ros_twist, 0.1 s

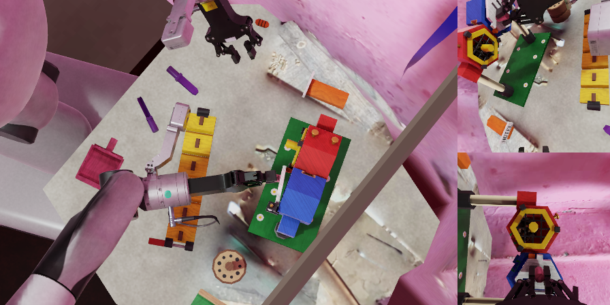R 474 -21 166, 91 42 2, -3 0 100, 12. L 364 193 110, 61 -40 -69, -80 -32 -51, 26. Camera 459 -202 1343, -5 17 -98, 96 29 0

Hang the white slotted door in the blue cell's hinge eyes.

right_twist: {linear: {x: 0.015, y: 0.005, z: 0.000}, angular: {x: -0.03, y: -0.02, z: -0.28}}
right_gripper: {position: 0.000}
left_twist: {linear: {x: 0.000, y: 0.000, z: 0.000}, angular: {x: 0.00, y: 0.00, z: 0.00}}
left_gripper: {position: 0.026}
